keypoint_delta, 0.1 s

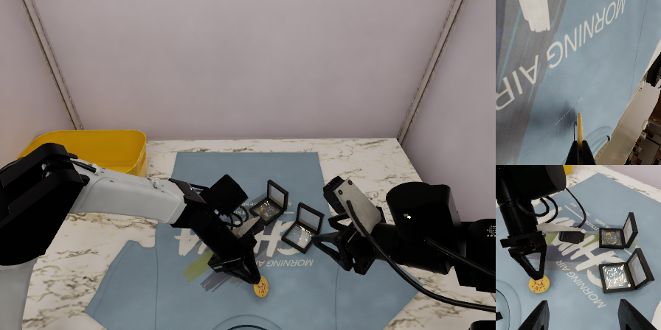R 148 449 346, -63 52 58, 68 0 74, 54. L 18 600 342, 62 72 -31, 68 -69 -25, 3. Camera 642, 0 64 77, 100 -1 0

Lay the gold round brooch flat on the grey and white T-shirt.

R500499501497501498504501505 L504504502501501505508495504
